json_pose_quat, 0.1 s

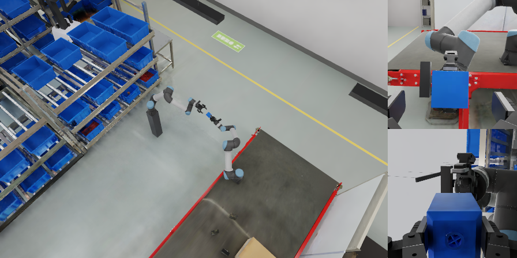R 403 -14 286, -3 91 42, -1 42 -91, 44. L 399 89 328, 3 -99 -16, -100 -4 0, 85. Camera -1248 -1064 3416, 37 31 -88, 65 -76 1
{"right": {"position": [0.403, -0.014, 0.286], "rotation": [0.844, -0.536, -0.010, 0.012], "gripper": 0.044}, "left": {"position": [0.399, 0.089, 0.328], "rotation": [0.451, 0.548, -0.528, 0.466], "gripper": 0.085}}

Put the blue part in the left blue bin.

{"right": {"position": [0.403, -0.013, 0.282], "rotation": [0.843, -0.537, -0.007, 0.014], "gripper": 0.004}, "left": {"rotation": [0.451, 0.548, -0.529, 0.466]}}
